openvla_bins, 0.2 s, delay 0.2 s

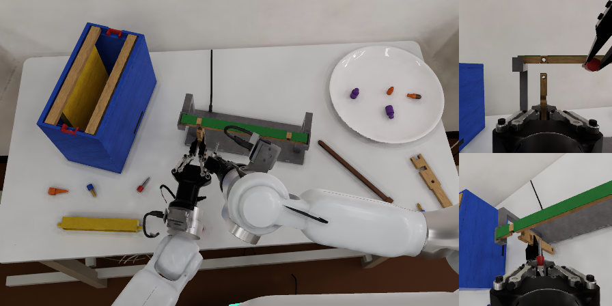R -34 12 949, -28 -22 94, 83 43 35, 12. L -67 -39 1052, 19 -90 40, 98 17 -8, 10. Camera 1081, 0 -40 -91

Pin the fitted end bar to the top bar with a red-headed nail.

120 124 126 130 126 123 0 128 128 128 128 128 128 0
